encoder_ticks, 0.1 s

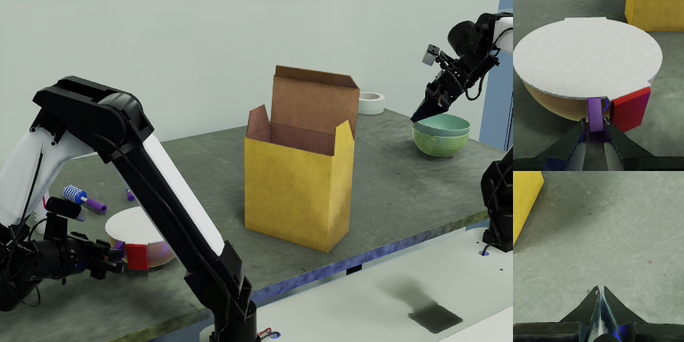R joints -17 55 55 -63 -34 -50, 232 -275 200, 49 42 -77, 65 -76 1, 0. L joints 50 120 66 -82 59 141, 261 388 62, 41 -83 -38, -89 -45 1, 12. Camera -640 667 592, 78 -49 -38, -53 -85 0
1852,2669,2676,1326,1660,1476,0,2622,3415,2800,1120,2714,3655,12

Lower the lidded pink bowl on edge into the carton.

1852,2669,2676,1326,1660,1476,0,2620,3415,2801,1132,2719,3646,0
